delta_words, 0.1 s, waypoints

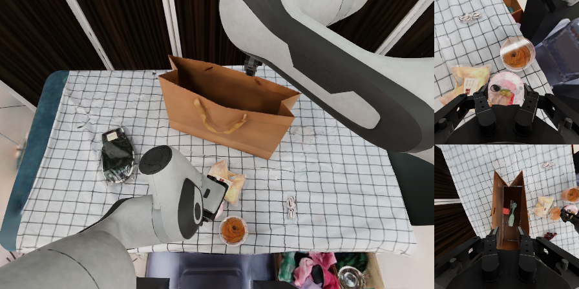R 95 441 377, 3 100 6, -30 7 -95, 34. L 2 733 87, 33 93 -16, -42 -1 -91, 61. Camera 840, 2 93 37, 100 -3 0

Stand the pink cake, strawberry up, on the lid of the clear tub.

R right 0 tipaway 0 open 1 L right 33 up 6 near 45 tipaway 1 tipleft 1
